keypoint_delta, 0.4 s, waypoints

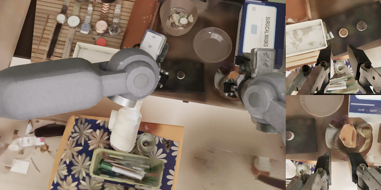R 236 834 292, 1 91 41, 100 -1 -1, 26. L 33 833 325, 18 91 38, 90 0 -43, 25. Camera 950, 0 95 30, 100 0 0

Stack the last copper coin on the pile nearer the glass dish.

R500500500496500500505500500 L494499494505499498497499502
